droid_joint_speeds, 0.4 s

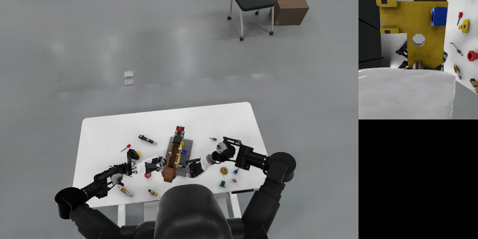R joints 86 -39 -11 95 68 -19 -42, 316 -11 216, 28 96 1, 0 1 -100, 17, tips -56 135 183, -64 172 195, -55 135 143, -77 133 138, -98 136 136. L joints -52 46 -2 -88 -4 -28 -4, 334 58 212, -26 -90 34, 78 -40 -47, 3, tips 22 141 188, 27 165 198, 30 137 150, 52 135 148, 72 138 148. Camera 2 -7 1229, 50 -1 -87, -6 -100 -2

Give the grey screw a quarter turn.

[0.70, 0.34, -1.18, -0.18, 0.88, 0.76, -0.06, 1.00, 0.000, 0.000, 0.000, 0.000, 0.000, 0.000, 0.000, 0.000, 0.000, 0.000, 0.000, 0.000, 0.000, 0.000, 0.000, 0.00, 0.00, 0.00, 0.00, 0.00, 0.00, 0.00, 0.97, 0.000, 0.000, 0.000, 0.000, 0.000, 0.000, 0.000, 0.000, 0.000, 0.000, 0.000, 0.000, 0.000, 0.000, 0.000]
